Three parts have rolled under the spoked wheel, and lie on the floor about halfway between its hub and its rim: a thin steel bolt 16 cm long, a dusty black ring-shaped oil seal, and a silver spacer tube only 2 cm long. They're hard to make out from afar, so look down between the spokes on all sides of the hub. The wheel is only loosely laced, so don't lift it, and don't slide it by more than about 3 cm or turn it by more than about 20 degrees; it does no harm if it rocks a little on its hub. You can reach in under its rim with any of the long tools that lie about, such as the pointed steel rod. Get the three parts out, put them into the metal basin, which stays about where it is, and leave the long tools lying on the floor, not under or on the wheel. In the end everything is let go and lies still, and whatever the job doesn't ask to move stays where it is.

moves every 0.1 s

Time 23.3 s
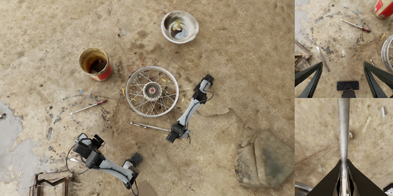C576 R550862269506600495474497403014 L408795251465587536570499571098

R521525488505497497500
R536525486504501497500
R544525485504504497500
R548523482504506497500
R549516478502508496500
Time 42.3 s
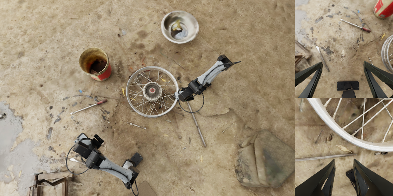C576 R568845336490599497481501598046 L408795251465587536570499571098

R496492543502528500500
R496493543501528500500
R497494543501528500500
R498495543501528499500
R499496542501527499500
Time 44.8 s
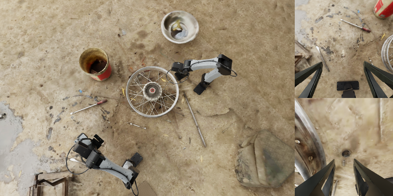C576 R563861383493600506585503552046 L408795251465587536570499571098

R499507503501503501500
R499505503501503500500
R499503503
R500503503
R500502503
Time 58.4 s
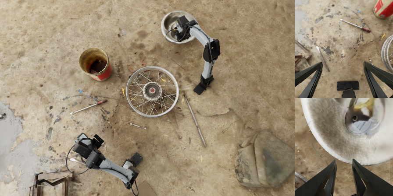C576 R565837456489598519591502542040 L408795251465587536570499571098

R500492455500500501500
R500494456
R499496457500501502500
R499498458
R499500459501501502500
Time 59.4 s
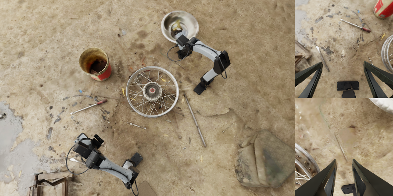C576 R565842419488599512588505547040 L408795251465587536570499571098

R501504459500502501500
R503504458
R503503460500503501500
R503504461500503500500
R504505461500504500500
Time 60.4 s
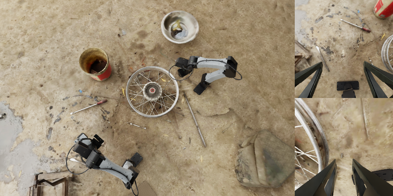C576 R566849383487599506585508552040 L408795251465587536570499571098

R505509478501506500500
R502512488502506501500
R500515494502505502500
R501518496502504502500
R499514497502503502500
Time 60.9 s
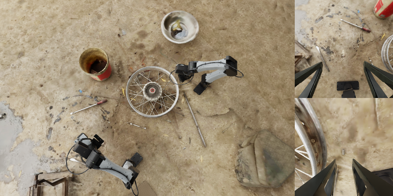C576 R568856377489599504587507549040 L408795251465587536570499571098

R497511499502502502500
R496509501502502502500
R498510501
R499510501
R500509501
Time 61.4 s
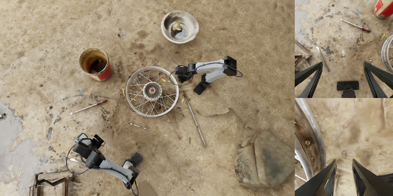C576 R567860376488599504587509548040 L408795251465587536570499571098

R500509501
R500508501
R500505501
R500502501
hold
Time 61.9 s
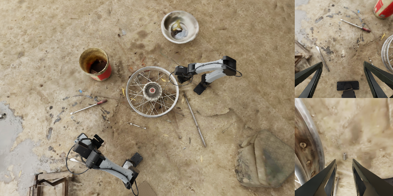C576 R566862377487599504587509548040 L408795251465587536570499571098

hold
hold
R502500501
R502500501
R502500502
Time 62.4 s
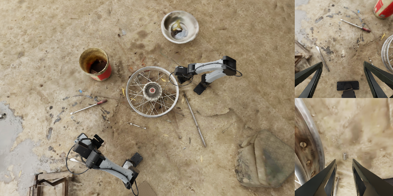C576 R566862376487599505587509548040 L408795251465587536570499571098

R501500502
R501500501
hold
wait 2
R501502499
R501505498
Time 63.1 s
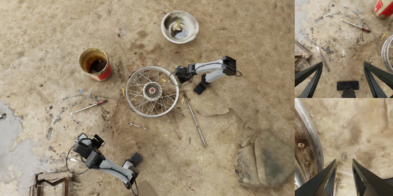C576 R567862377488599506588508547040 L408795251465587536570499571098

R501506498
R499507499
R497507500
R497507500
R497508500
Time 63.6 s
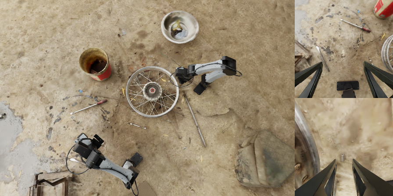C576 R568865376488599506588508547040 L408795251465587536570499571098

R497509500
R497508500
R496508500
R496508500
R496508500
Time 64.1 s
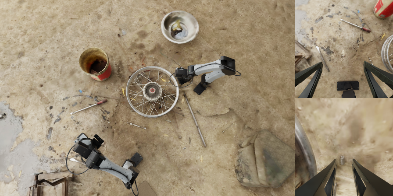C576 R568868376488599506588508547040 L408795251465587536570499571098

R497508500
R496509500
R500500500
hold
R500499500
hold
R499499500500500501460
R499499500500500501460
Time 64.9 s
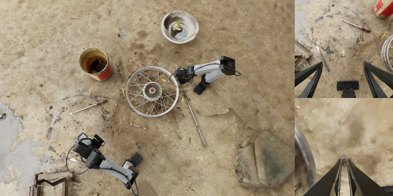C576 R568868376488599506588508547014 L408795251465587536570499571098

R499499500500500501482
R499500500500500500492
R499500500500500500492
R499500500500500500492
R499489500
R499478500
R499478500
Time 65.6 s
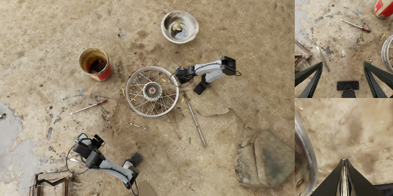C576 R568865376487599506588508547009 L408795251465587536570499571098

R498484500
R502494500
R503497500
R501497500
R500496500
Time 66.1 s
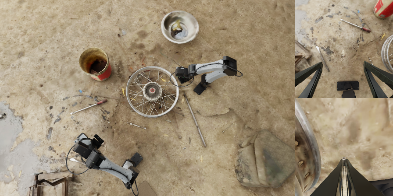C576 R568863376488599506588508547009 L408795251465587536570499571098

R498496500
R498497500
R498499500
hold
hold
R500486502
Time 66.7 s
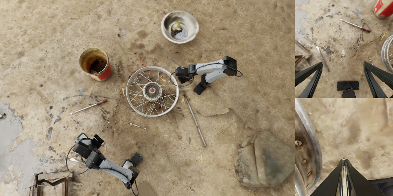C576 R568862376488599506588508547009 L408795251465587536570499571098

R500471504
R500462513501500501492
R503461519
R508473530502499498492
R510483536502497497492
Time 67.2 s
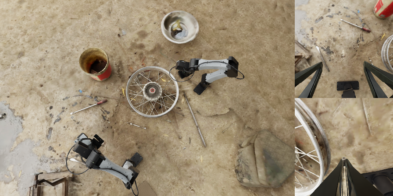C576 R566848384484598509589510545009 L408795251465587536570499571098

R509490539502495497492
R505492540501494498492
R501492540501493499492
R499491540501492501492
R498491540501492502492
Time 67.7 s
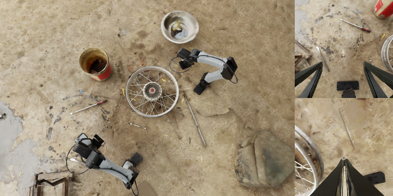C576 R569844402487598512590506544009 L408795251465587536570499571098

R497491540500492502492
R496491540500493502492
R495491540501493503492
R496491540501493503492
R495491541501494503492
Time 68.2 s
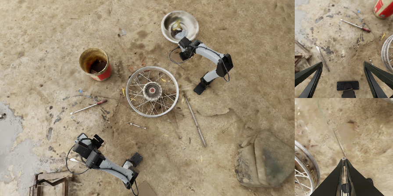C576 R569840419487598514589505546009 L408795251465587536570499571098

R495491542501494503492
R495491542501494503492
R496492541500495503492
R497492541500495503492
R497493541500495503492
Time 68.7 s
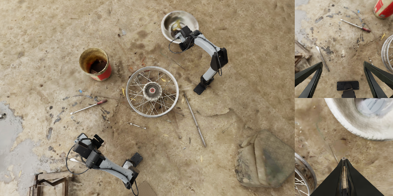C576 R569836438486598517588504548009 L408795251465587536570499571098

R498493541500495503492
R497494541500496503492
R497496541500496503492
R498499541500496503492
R498502541500496503492
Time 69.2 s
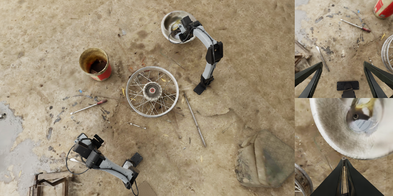C576 R568833456485597519587504549009 L408795251465587536570499571098

R498504541500497503492
R498506542500497503492
R498513540500497503492
R498519539500497504492
R498525537500497504492
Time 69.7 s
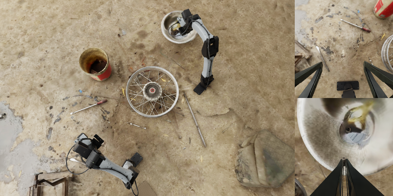C576 R569837472485597520587504550009 L408795251465587536570499571098

R497526538500497504492
R496526541502497504492
R495526542503497505492
R496527542503497505492
R496526540503497505492
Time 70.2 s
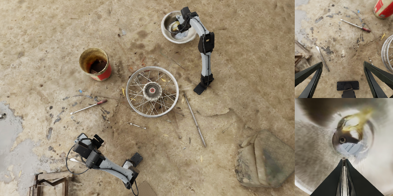C576 R569847486484597520586504551009 L408795251465587536570499571098

R496519530503497505492
R497519523503497505492
R496519518502498505492
R496520519503498505492
R497520518502498504492
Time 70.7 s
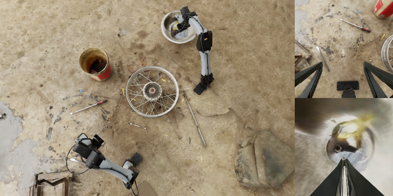C576 R569854492483596521585504552009 L408795251465587536570499571098

R497518514502498504492
R497515511502499504492
R497514509502499504492
R498516507501499504492
R499520504500499503492
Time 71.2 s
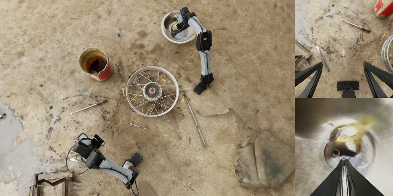C576 R568857495482595524585503552009 L408795251465587536570499571098

R500521503499499503492
R500521503499499503492
R500517503499499503492
R500515503499499503492
R500514502499499503492
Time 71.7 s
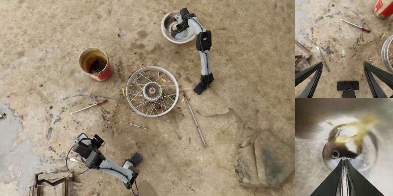C576 R568859495482595524585503552009 L408795251465587536570499571098

R500514502499499503492
R500514502498499503492
R500513501498499503492
R501511501
R500506500
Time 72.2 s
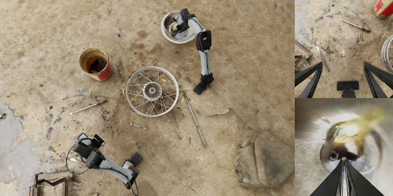C576 R569862496480595522585506552009 L408795251465587536570499571098

R499501501
R498500500
hold
hold
hold
hold
